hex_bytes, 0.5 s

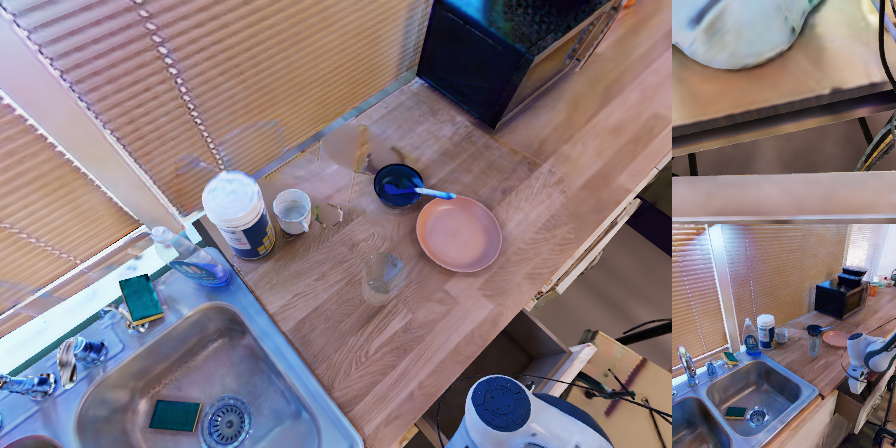R 309 832 -74, 28 93 -22, -76 7 -65, 54. Camera 1025, 0 90 44, 100 0 0

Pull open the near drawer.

7DE7FC7DD8007F3800507
